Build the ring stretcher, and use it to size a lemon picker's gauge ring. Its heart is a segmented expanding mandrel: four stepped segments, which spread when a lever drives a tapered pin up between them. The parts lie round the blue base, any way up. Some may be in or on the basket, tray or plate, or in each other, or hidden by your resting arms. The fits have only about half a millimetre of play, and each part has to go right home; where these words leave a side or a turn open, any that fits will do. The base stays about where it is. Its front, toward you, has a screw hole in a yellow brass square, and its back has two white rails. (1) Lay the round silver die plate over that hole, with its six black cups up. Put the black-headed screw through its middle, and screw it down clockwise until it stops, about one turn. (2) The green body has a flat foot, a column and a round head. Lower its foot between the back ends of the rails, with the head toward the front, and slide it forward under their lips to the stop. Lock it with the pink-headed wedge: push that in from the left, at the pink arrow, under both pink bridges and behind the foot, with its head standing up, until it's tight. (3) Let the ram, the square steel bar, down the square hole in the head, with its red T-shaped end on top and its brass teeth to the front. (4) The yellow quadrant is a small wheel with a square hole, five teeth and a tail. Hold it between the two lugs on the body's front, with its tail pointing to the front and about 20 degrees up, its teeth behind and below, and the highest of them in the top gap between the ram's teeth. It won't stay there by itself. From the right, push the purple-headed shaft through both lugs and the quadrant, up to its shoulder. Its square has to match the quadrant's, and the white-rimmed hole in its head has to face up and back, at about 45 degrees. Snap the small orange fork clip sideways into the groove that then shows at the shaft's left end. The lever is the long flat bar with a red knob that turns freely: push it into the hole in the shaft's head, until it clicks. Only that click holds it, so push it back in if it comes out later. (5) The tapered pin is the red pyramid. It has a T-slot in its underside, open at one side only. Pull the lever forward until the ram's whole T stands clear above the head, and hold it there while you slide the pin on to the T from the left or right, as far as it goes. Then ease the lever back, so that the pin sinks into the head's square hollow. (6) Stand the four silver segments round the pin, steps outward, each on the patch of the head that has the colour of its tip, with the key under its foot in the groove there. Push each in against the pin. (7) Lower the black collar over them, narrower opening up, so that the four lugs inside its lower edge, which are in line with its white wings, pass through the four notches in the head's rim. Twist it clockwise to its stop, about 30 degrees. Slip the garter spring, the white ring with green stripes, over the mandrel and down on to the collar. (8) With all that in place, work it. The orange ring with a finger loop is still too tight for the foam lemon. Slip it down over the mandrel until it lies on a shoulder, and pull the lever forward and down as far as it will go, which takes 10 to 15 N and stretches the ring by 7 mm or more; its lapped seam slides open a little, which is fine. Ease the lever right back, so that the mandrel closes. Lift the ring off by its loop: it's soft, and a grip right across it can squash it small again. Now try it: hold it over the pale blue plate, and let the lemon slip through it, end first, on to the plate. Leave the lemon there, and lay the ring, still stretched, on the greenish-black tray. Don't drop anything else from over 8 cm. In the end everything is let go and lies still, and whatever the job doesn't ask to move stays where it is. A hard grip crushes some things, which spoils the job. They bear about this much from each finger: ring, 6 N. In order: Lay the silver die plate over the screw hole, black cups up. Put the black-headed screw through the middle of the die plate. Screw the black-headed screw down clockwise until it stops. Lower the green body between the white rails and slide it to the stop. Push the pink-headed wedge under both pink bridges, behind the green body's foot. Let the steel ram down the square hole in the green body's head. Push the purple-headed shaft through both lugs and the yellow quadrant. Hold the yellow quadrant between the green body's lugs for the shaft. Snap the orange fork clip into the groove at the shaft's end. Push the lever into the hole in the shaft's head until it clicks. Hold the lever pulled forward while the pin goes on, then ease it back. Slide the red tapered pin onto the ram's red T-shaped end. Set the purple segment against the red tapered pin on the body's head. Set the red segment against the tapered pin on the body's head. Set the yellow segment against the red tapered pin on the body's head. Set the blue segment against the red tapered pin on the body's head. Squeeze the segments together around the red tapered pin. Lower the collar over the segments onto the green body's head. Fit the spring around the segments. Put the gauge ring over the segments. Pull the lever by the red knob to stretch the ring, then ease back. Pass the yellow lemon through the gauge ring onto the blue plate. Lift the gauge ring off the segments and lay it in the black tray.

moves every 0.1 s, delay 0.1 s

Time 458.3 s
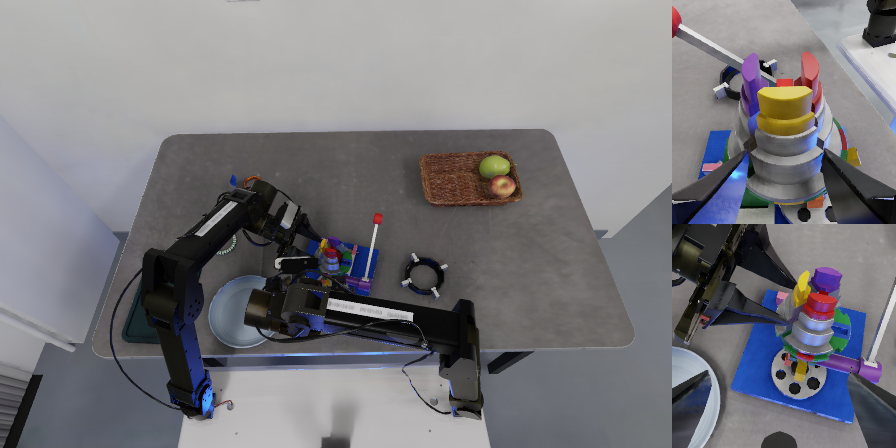C558 R482687335501569572600499499084 L484706361585548479475502403044

L499507500500500503490
L499507500500500503490
L499507500500500503490
L499507500500500503490
L499506500501500503490
L499506500501500503490
L498506501500499503490
L498499501500500502490
L498491501
L499491500
L499492499499500499490
L500494499499499497490
L501496500499499497490
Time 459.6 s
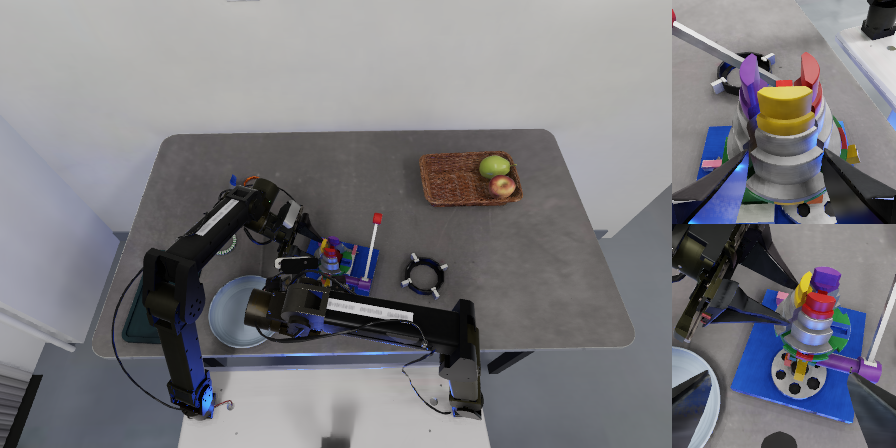C558 R482687335501569572600499499084 L484706361583552478473502404044

L500496500
L500496500
L500495500
L500496500
L500496500
L500495500
L500495500
L500496499
L500496500
L500496500
L500495500
L500496500
L500496500
L500496500
L500495500
L500496500
L500496499
L500496499
L500496500
L500496500
L500496499
L500496499
L500496500
L500496500
L500496499
L500497500
L500499500
L500500500
L500500500499500498490
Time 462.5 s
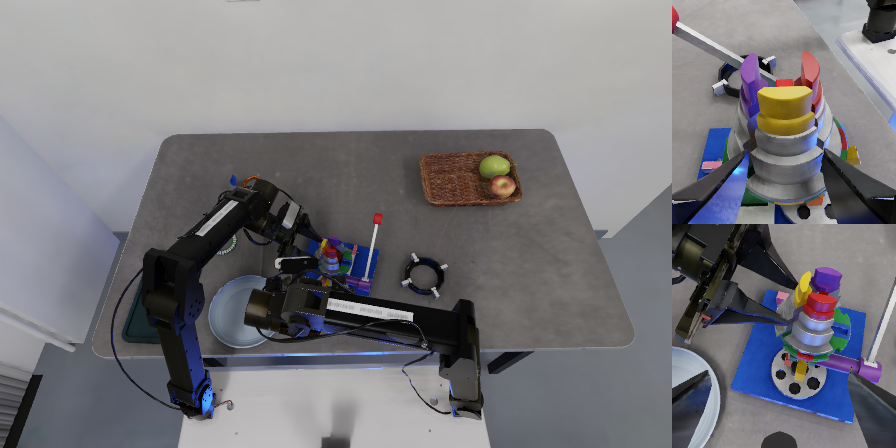C558 R482687335501569572600499499084 L484706361584550478474502403044

hold
L500499500
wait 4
L499502500500500501490
L498504501500499502490
L498504500
L498504500
L498503499
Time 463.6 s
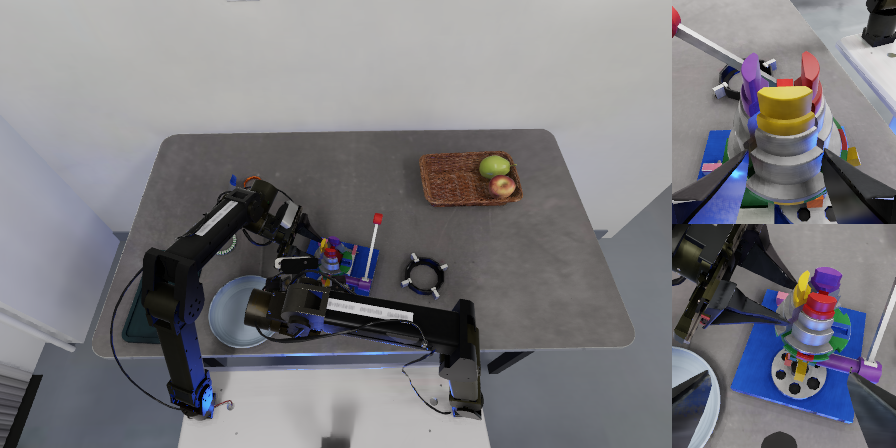C558 R482687335501569572600499499084 L484706361585549478474501403044

L498503498
L498503499
L498503500
L498503501
L499503501
L499503502
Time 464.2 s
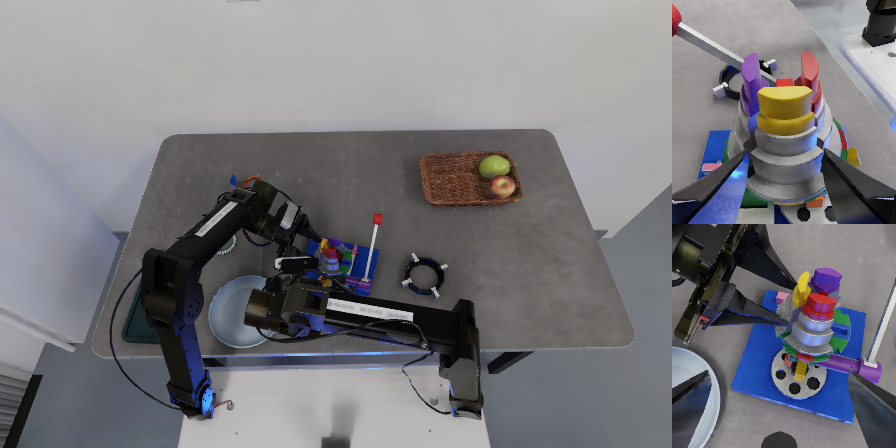C558 R482687335501569572600499499084 L484706361585548478474502403044

L499503502
L499503502
L499503503
L499503502
L499503501
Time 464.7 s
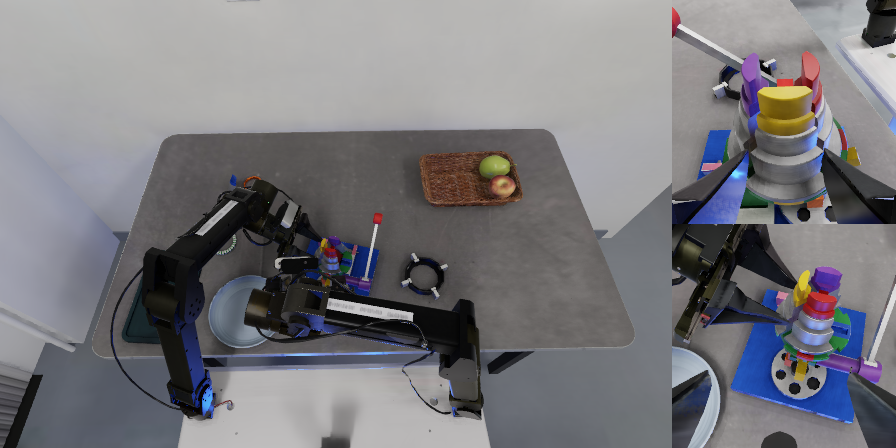C558 R482687335501569572600499499084 L484706361585549478474501403044

L498503500
L498503500
L498503500
L498503500
L498503500
L498503500
L498503500
L498503501
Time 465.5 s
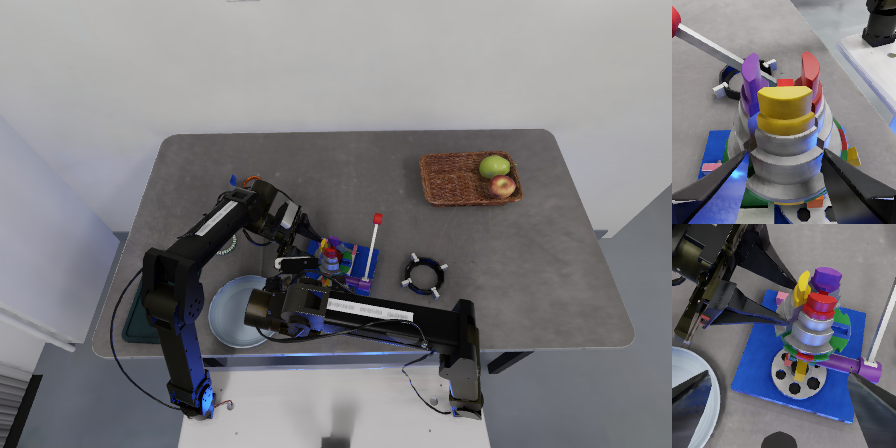C558 R482687335501569572600499499084 L484706361585549478474501403044

L499503501
L499503501
L499503501
L499503501
L499503501
L499503500
L499500500
L499496500500500500490
L500495500
L500493500
L500493500
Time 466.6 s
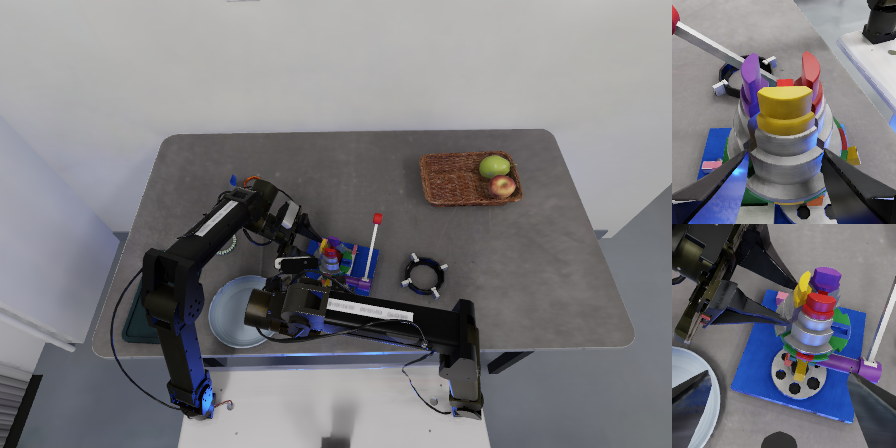C558 R482687335501569572600499499084 L484706361584550479474501403044

L500493500
L500493500499500497490
L500493500499500497490
L500494500
L500494500
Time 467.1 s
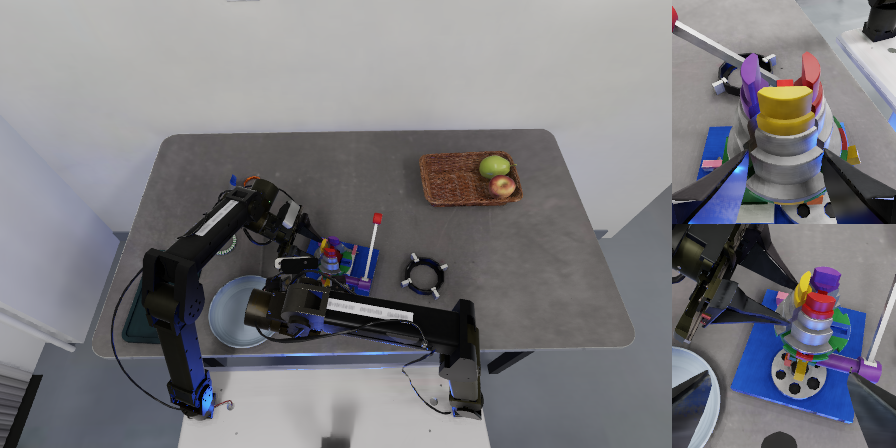C558 R482687335501569572600499499084 L484706361583551478474501403044

L500494500
L500494500
L500494500
L500494500
L500496500
L501499500
L502502499
L503503498499501498490
L502502498
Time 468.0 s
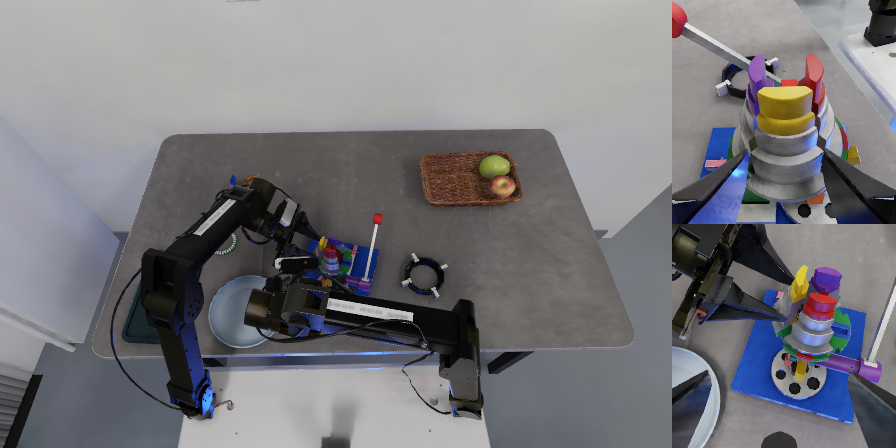C558 R482687335501569572600499499084 L484705362584549479475501403044

L502502498500501498490
L503502497
L503502497
L503502497
L503502497
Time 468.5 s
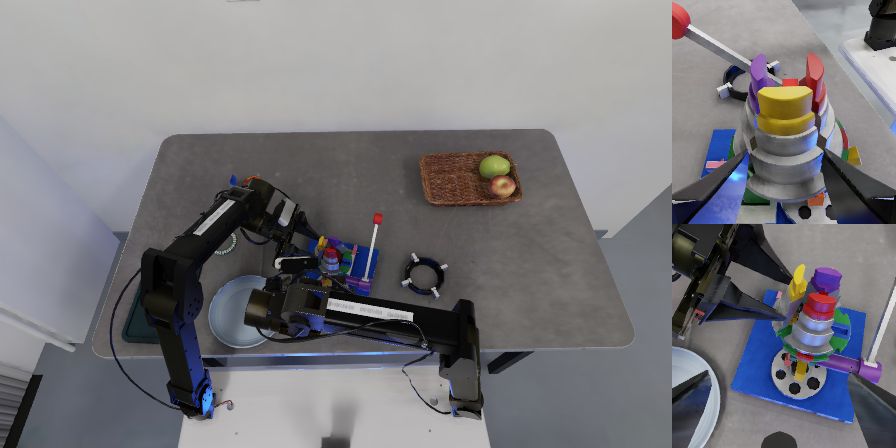C558 R482687335501569572600499499084 L483705362585548479476501403044

L503502497
L503502497
L503502497
L500500500
hold
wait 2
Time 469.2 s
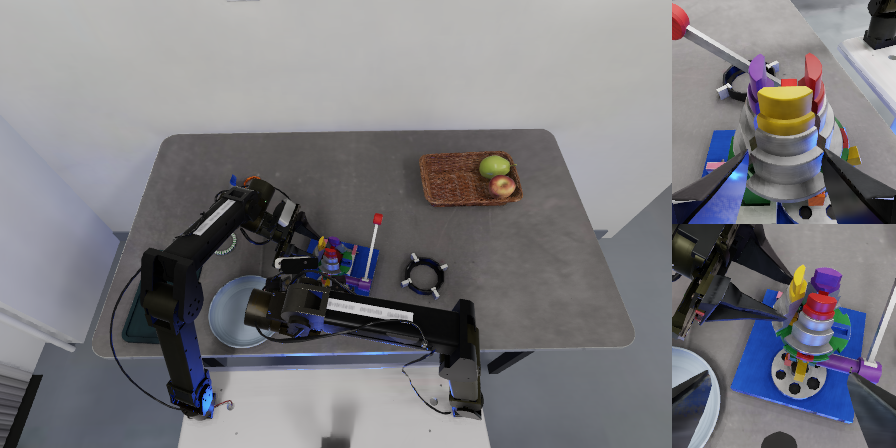C558 R482687335501569572600499499084 L483705362585548479475502403044

hold
L502504498500500501490
L502507497501500503490
L502509498501500504490
L501509497500500504490
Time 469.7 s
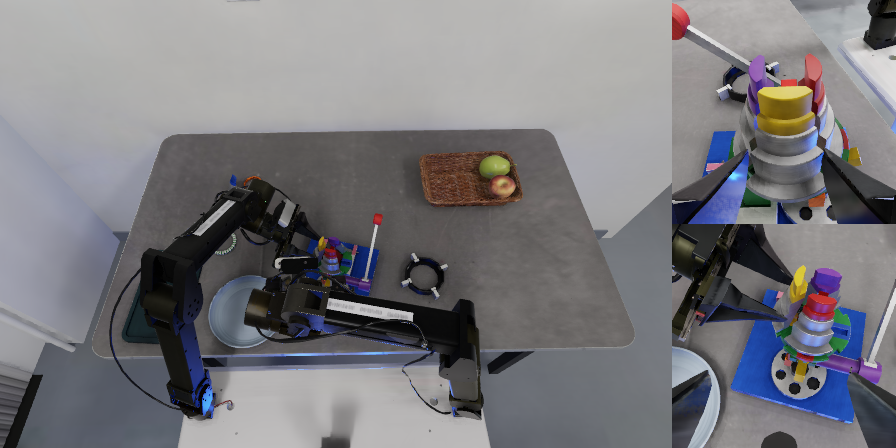C558 R482687335501569572600499499084 L484705362585548479475502403044

L499508497500499504490
L499508497499499504490
L499508497499500504490
L499508498498500503490
L499508498498500503490
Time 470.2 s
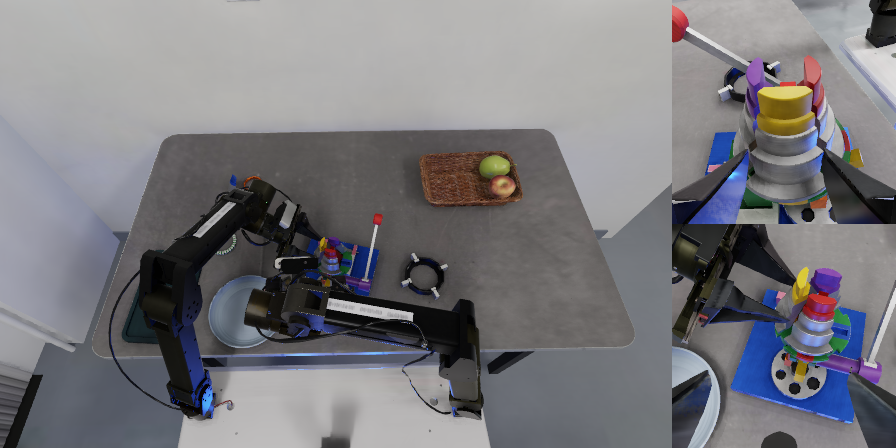C558 R482687335501569572600499499084 L484705362585548480475504403044

L499508499498500503490
L499508499498500503490
L499508500499500503490
L499508500499500503490
L499508501499500503490
L499508501499499503490
